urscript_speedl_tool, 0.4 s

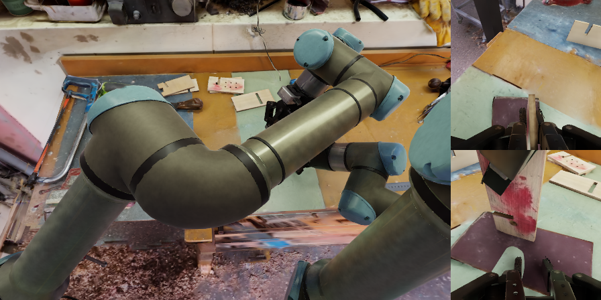R 208 727 392, -57 71 42, 60 0 80, 28. L 136 643 404, -49 81 -31, -54 -1 84, 13. Camera 742, 2 87 49, 100 -2 0

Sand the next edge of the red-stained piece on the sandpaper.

speedl(in_tool([0.000, 0.000, 0.000, 0.00, 0.00, 0.00]), a=5) # right
rq_move(173) # right
speedl(in_tool([-0.001, 0.000, -0.002, 0.00, -0.34, 0.00]), a=5) # left
rq_move(218) # left
